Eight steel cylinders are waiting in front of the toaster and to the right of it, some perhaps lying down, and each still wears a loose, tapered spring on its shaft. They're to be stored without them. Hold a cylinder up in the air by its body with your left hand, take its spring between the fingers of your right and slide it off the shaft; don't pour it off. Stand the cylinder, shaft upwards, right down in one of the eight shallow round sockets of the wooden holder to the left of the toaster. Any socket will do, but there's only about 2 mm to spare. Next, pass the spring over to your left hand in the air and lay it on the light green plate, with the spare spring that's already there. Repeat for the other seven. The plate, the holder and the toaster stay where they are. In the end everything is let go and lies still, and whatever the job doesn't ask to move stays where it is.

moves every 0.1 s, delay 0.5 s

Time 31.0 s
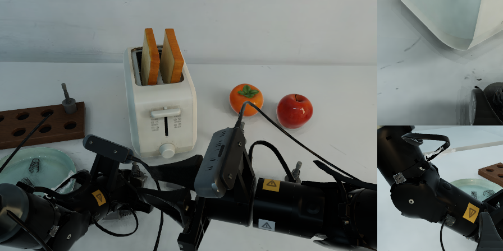C543 R487585312406518530531502595029 L478621343533558574591502458025

R484500513500490501500 L481476472
R488500509500493501500 L486483481
R490501508500493500500 L490481485
R490501508500494500500 L492480487
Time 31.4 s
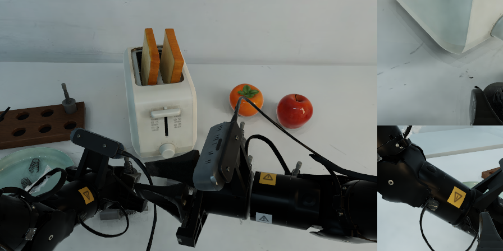C543 R485584313405517525526502597029 L475612337533557575591502458025

R490501509499494499500 L492478487
R493501507499496499500 L493484490
R494501507500497499500 L495486492
R495501507500497500500 L497487494
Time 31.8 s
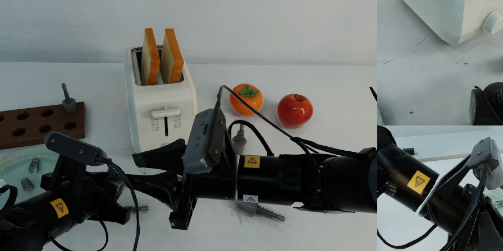C543 R481584316403516517517501598029 L471607329533557575591502458025

R495502507500497500500 L498487494500500500490
R495502506500497499500 L499486496
R495501506 L499485497
R496501506500498499500 L500483498501500499490
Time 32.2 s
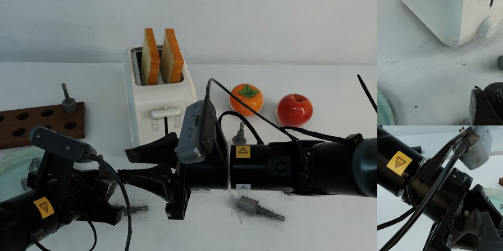C543 R479584318402517511512502599029 L470601326533557576591503459025

R496501506500498499500 L500483498
R497502506 L500485499
R497501504 L500488500
R498501503 L500491501
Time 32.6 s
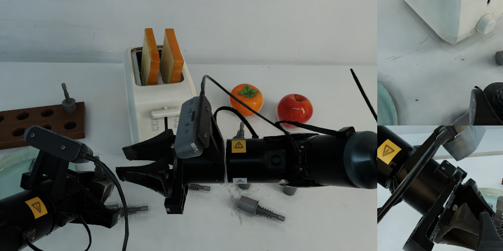C543 R478584319402518508509501600029 L469599324532558574591503458025

R498501503 L500491501
R498500503 L500491501
R498500503 L500491501
R498501503 L500493501
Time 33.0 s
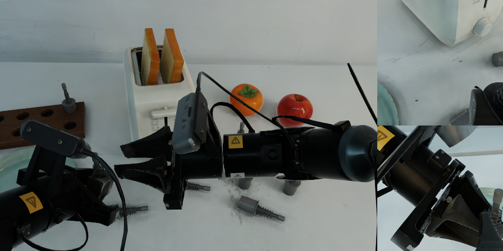C543 R478584320402519507507501600029 L469597324532559574591503458025

R499500502 L500496501
hold
hold
hold
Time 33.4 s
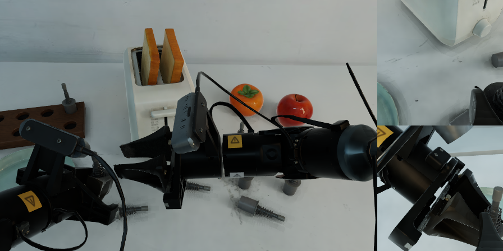C543 R478584320402519506507501600029 L469596324533558575591503458025

R492503500500500501500
R483505499
R476506500500499501500
R472505500501499501500
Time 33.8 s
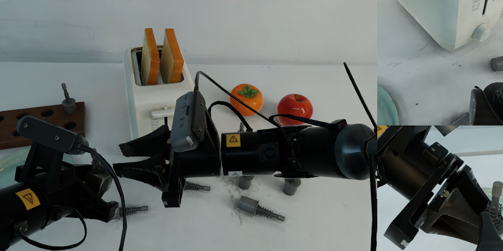C543 R477584321402519506507501600029 L469595324533557575591502458025

R476504502
R480504502
R487504500501502500480
R492505499500501499480
R496504499501501499490
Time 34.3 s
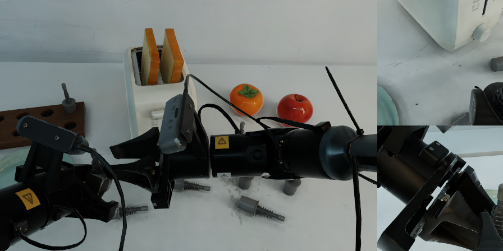C543 R471586321402517504505502600029 L469595324533557575591502458025

R498503500
R498503500
R498503500
R498497499500501499506
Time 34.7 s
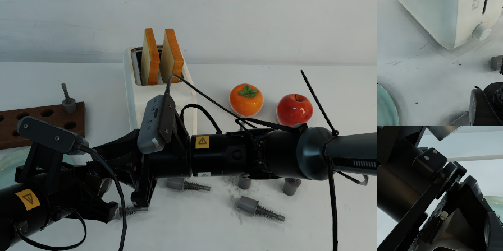C543 R467586321401516505505502600014 L469595324533558575591502458025

R499490498
R500481499
R502472499
R502463498
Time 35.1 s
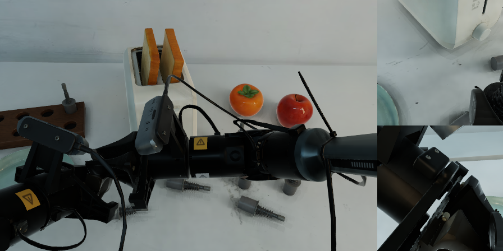C543 R467586322401516505506501600014 L469595324533558575591502458025

R501458497 L500502498
R501458498 L500503498
R501459498 L500503498
R501473498498500501500 L493503501498498500490
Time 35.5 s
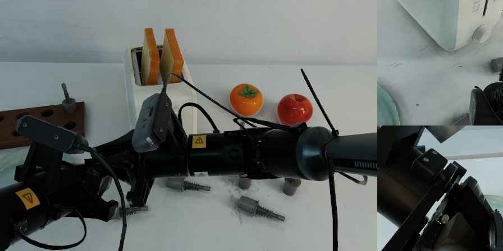C543 R467585322402519507507502600014 L469594324533557576591503459025

R500486497495501501500 L486503504499495500490
R499495498491502501500 L474504506499491500490
R499498498489503502500 L464505507499488501490
R499499499487504503500 L462507503498488501490
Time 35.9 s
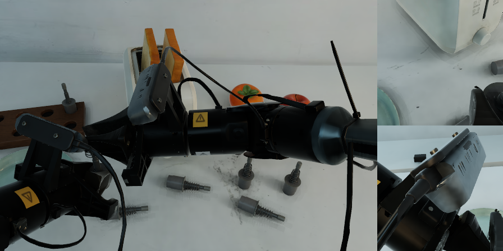C543 R466571322402517506507501600014 L469594324533556576591502459025

R500501500485504503500 L463508499497488501490
R500503501484504503500 L467510505497489500490
R500504501483505503500 L470512512496489500490
R500507502483505503500 L473512522496490500490
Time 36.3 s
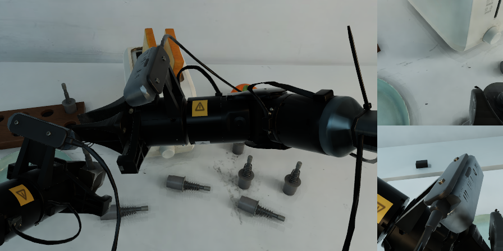C543 R466570322402517507508508599014 L463595326527557577594503465025

R499510502483505502500 L476511530496491501490
R500512503483504502500 L479508536497492500490
R500513503483504502500 L480507537497492500490
R500514503482504502500 L480508538497493500490
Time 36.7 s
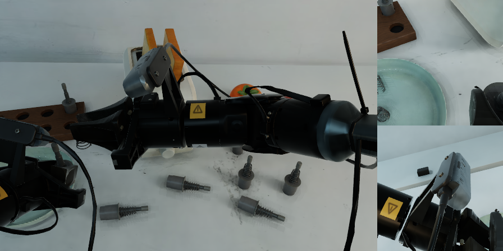C543 R465570322402515509512523596014 L452597328517559579597502478025

R500515503482504502500 L480508537497493500490
R500516503482504502500 L480509536496493500490
R500517503483504502500 L480509535496494500490
R499517503483504503500 L480509535496495500490
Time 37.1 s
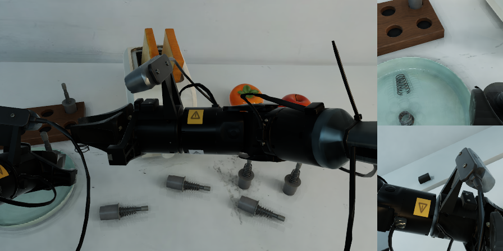C543 R465573323402514512517540590014 L445600338509562578599502487025

R499516502483504503500 L480509535496494500490
R499515502483504503500 L480508535496495500490
R498514501483504503500 L480508535496495500490
R498514501483504503500 L481507536496495500490
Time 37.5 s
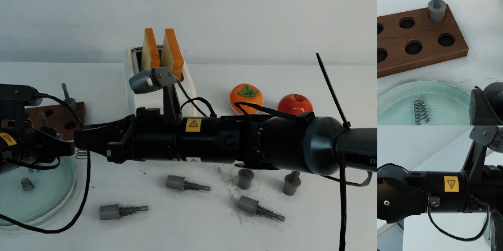C543 R464577324402515514520556581014 L440601351504564577600502493025

R497514501483504503500 L481507536496496500490
R497515502483504503500 L481508535496496500490
R497515502483504503500 L481509534496496500490
R499511501488503502500 L486508522496497499490
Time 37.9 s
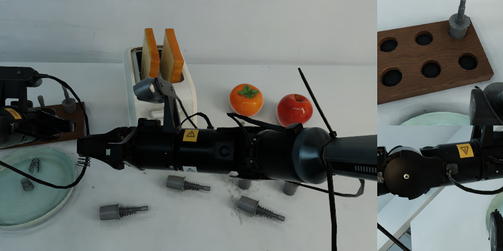C543 R464582325403515517522569568014 L434602363500566575600502499025

R499509500490502502500 L487509519497497499490
R499507500491502501500 L487509518497497500490
R499507500491502501500 L487509519498497500490
R500505500494502501500 L489508513498498499490
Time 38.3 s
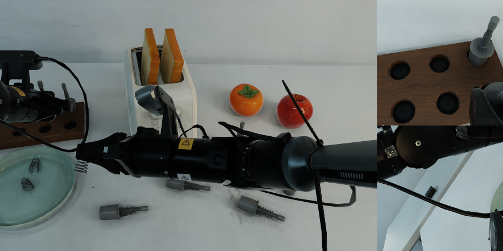C543 R462587326403515519523582553014 L429604377496568573600502503025

R500504500495501501500 L489508510
R500504499496501501500 L490508509498499500490
R500504499496501501500 L491508508
R500503499496501501500 L492508507
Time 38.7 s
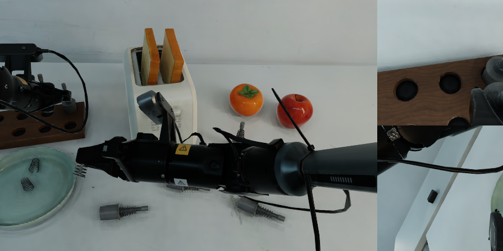C543 R462589327403516520524586545014 L426606383495569572600502505025

R500503499496501501500 L493508506499498500490
R500504499496501501500 L493508506
R500504499496501501500 L493507507499497499490
R501503498497500500500 L493506505
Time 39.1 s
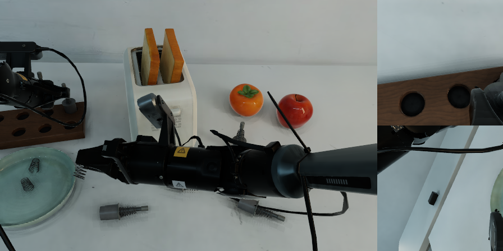C543 R461590327404516521523588542014 L424608386495570571600502505025

R501502498 L494504503
R501502498 L494503500
R501501498 L495503500
R501501498 L495503499
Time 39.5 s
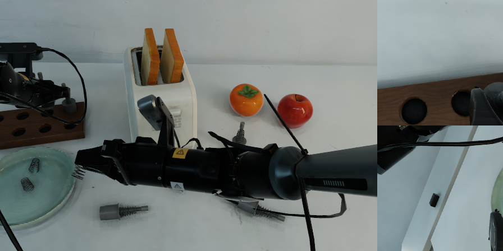C543 R461591327404515522523589539014 L423609388494570571600502506025

R501501498 L495503499
R501501498 L496503499
L497502500
hold
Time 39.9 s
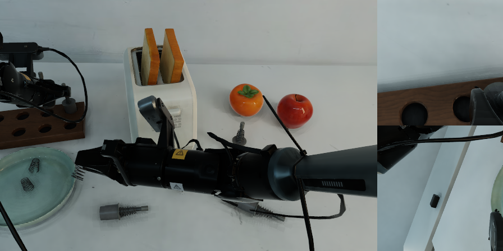C543 R461591327404516522523590537014 L423610389494570571600501507025

hold
R500498500
R500498500
hold
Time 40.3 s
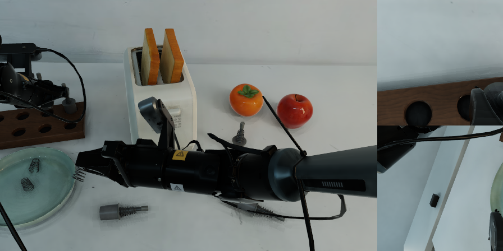C543 R461592327404516522524590537014 L422610389493571570600502508025

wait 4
L497505501
L495510502499499500490
L495509502
L496509503
L497508503
L497505503
L498504503
L499504504
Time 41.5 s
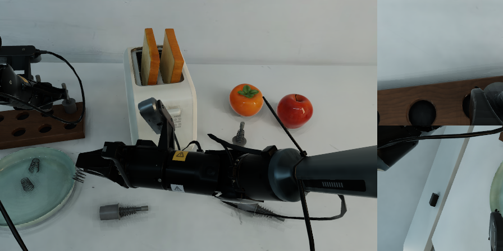C543 R461592327404516522524590537014 L420613389493572569600502508025

L500503504
L500503504
L500502505
L500502505
